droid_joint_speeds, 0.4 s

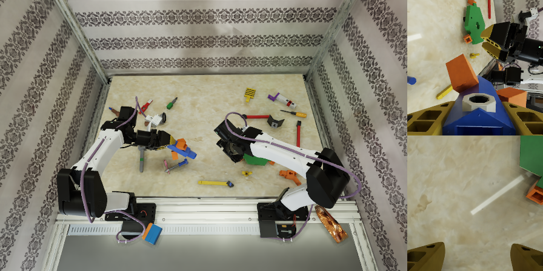R joints 47 82 56 -43 10 89, 233 -93 115, 35 15 -92, -62 -70 -35, 56. L joints -3 75 51 -51 64 -4, 222 137 197, 3 -90 -43, -20 -42 88, 38. Camera -173 -11 966, 49 2 -87, 0 -100 -2

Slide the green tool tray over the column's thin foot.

[-0.19, 0.39, 0.36, -0.46, -0.08, 0.46, 0.40, 0.00, -0.01, 0.00, 0.00, 0.00, 0.00, 1.00]
